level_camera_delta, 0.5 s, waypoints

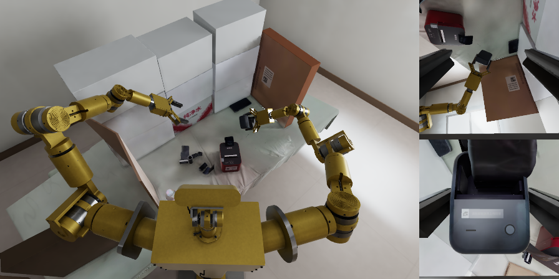R 219 1130 904, -53 76 38, 14 52 -84, 84. L -141 873 758, 57 75 34, -33 -17 93, 90. Camera 1255, -1 83 56, 100 1 0

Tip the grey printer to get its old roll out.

R499520487470546556459 L500500500500500500501
